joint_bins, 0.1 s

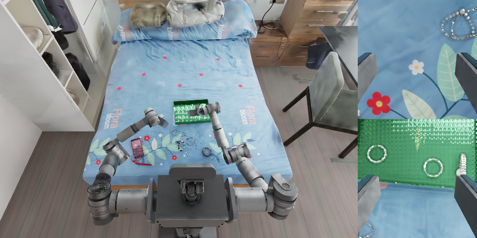R joints 155 -105 -101 -57 -2 90 10, 678 -77 180, 55 9 -83, 16 -99 0, 50. L joints -139 -82 148 -92 -35 95 -28, 604 186 151, 31 -14 -94, -54 -84 -5, 54. Camera -186 30 1382, 56 2 -83, -1 -100 -2

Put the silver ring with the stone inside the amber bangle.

128 128 128 128 128 128 128 159 128 128 128 128 128 129 127 173
